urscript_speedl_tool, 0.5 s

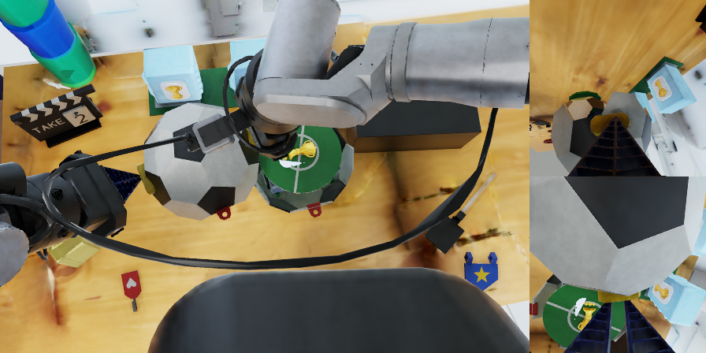R -13 704 263, -21 97 7, -42 -15 90, 17. L -199 708 185, 37 84 41, -55 -17 82, 0. Camera 888, 0 97 26, 100 0 0

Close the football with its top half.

speedl(in_tool([-0.089, -0.037, -0.043, -0.01, -0.02, 0.11]), a=5) # right
rq_move(210) # right
speedl(in_tool([-0.086, -0.025, 0.033, 0.08, -0.05, 0.10]), a=5) # left
rq_move(255) # left
